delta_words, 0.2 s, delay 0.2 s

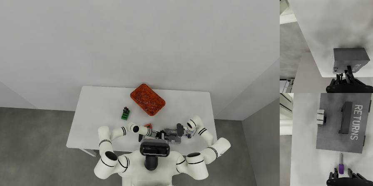R 386 1377 363, 13 99 1, -1 -1 100, 33. L 196 1309 321, 79 60 -6, 8 0 100, 21. Camera 1405, -1 87 48, 100 1 0

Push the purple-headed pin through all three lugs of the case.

R right 1 down 15 tipaway 0 close 1 L right 0 tipaway 0 close 1
